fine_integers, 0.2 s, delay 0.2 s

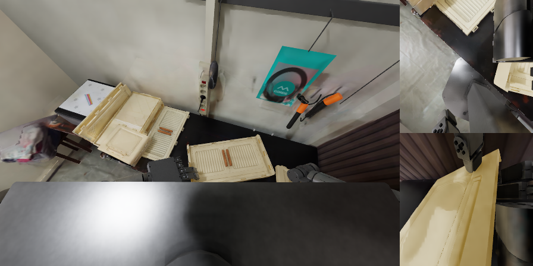R 42 -654 58, 49 -61 -62, 40 -47 79, 7, tips -111 -56 138, -111 -78 129, -79 -84 118, -52 -80 38, -35 -101 38. L 116 150 179, -25 29 -92, 86 -38 -35, 168, tips -105 4 160, -204 186 108, -182 211 110, -47 84 40, -28 104 41. Base. Camera 38 -2 906, 48 1 -88, 0 -100 -1
4157,-65388,5762,21265,7667,3581,710,-11091,-5614,13784,-11064,-7766,12881,-7857,-8360,11761,-5170,-7961,3831,-3486,-10061,3757,11649,15030,17872,-23256,-14630,783,16800,-10497,415,16024,-20376,18554,10817,-18230,21131,10965,-4683,8370,4009,-2837,10354,4115,0,0,0

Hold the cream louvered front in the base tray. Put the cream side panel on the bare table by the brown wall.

4364,-65172,5603,21387,7758,3677,4852,-10781,-4369,14772,-12715,-9661,14985,-10061,-11177,15145,-5165,-7953,3819,-3505,-10066,3675,13193,14709,17688,-23250,-14796,597,8501,-10681,3738,15243,-14964,13341,14505,-12607,15310,14743,-4712,8390,3930,-2850,10364,4078,0,0,0
